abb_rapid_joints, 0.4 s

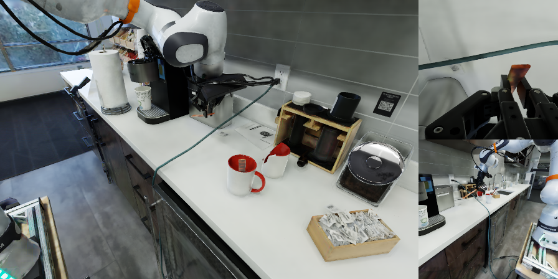R joints -28 13 22 -104 14 126 -95, 658 -32 203, 18 25 -95, -97 20 -13, 16. Camera 226 -571 527, 53 65 -54, 78 -63 1
MoveAbsJ [-28.2,13.1,22.2,-104.3,14.2,126.1,-94.7], vmax, fine, tool0;
g_MoveTo 16.2;

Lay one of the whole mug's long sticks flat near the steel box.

MoveAbsJ [-26.0,8.5,25.1,-117.4,25.7,139.3,-87.2], vmax, fine, tool0;
g_MoveTo 0.5;
